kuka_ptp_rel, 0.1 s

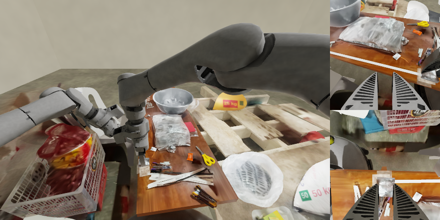R joints 56 16 -123 -68 72 -54 43, 443 123 59, 1 -2 -100, 99 15 1, 37. L joints 6 64 45 -99 -27 43 -59, 564 203 85, 24 -52 -82, -91 -42 0, 39. Base. Camera 37 24 601, 84 -1 -54, -1 -100 0

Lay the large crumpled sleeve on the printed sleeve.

R: PTP_REL {A1 -0.51, A2 0.17, A3 0.00, A4 0.12, A5 -0.06, A6 0.03, A7 -0.35}
R: GRIP(33.9)
L: GRIP(40.3)
